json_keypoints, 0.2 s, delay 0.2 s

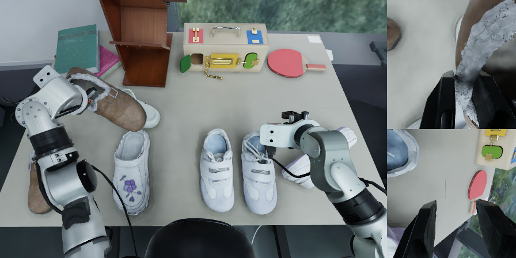R 379 -209 200, 69 11 -72, 71 11 70, 38. L 401 325 212, 46 29 -84, 76 -62 20, 14. Camera 89 6 688, 47 3 -88, 7 -100 0
{"right": {"points": [296.2, -221.7, 285.9, 358.7, -211.9, 179.8, 399.5, -205.5, 220.2]}, "left": {"points": [345.8, 289.6, 312.7, 413.8, 314.0, 215.4, 387.7, 335.3, 208.6]}}

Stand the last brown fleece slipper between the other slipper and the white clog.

{"right": {"points": [296.3, -221.4, 285.9, 358.8, -211.7, 179.9, 399.5, -205.4, 220.2]}, "left": {"points": [317.5, 329.3, 322.3, 382.3, 364.5, 227.1, 367.9, 378.1, 224.5]}}
